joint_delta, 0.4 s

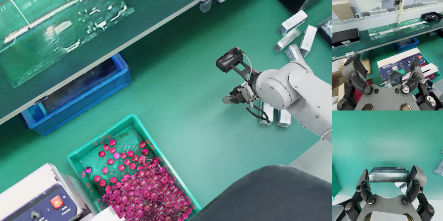R joints -93 -44 92 -113 -47 14 72, 380 -367 119, 41 2 -91, 5 -100 0, 107. L joints 90 -55 -154 -122 1 -29 -80, 354 453 505, 90 -34 -26, -36 -93 -1, 121. Camera 199 25 1060, 25 -18 -95, -59 -81 0

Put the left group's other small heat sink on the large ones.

R312448637388434803510473
